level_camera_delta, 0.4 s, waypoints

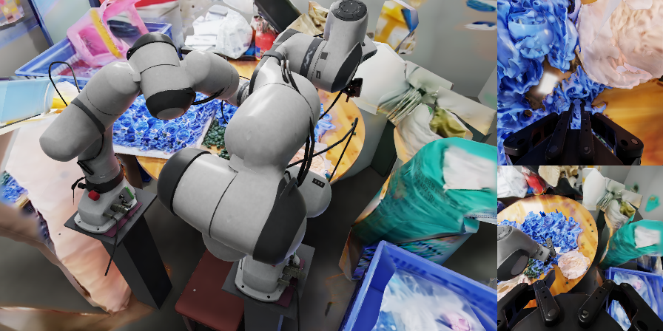R 252 512 811, 16 87 47, 93 2 -36, 88. L 73 879 1002, 0 100 -1, 3 -1 -100, 18. Camera 920, 0 71 71, 100 0 0

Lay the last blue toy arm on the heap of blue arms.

L498499501501501501482
